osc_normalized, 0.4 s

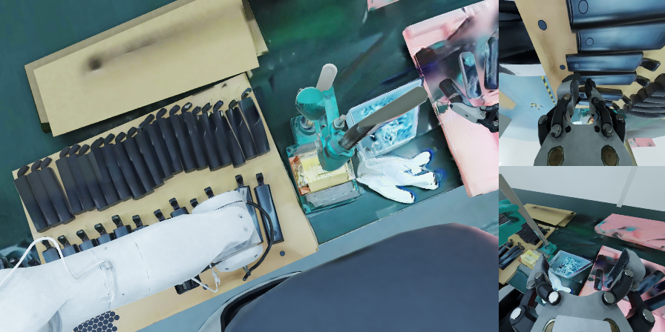R 361 -442 230, 89 37 -25, 38 -92 -1, 120. L 277 25 36, 1 0 -100, 100 5 1, 8. Camera 191 29 1056, 20 -8 -98, -38 -92 0

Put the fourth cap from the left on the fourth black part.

[0.000, 0.000, 0.000, 0.000, 0.000, 0.000, -1.00, -0.006, 0.003, 0.034, 0.004, -0.001, -0.003, 0.62]
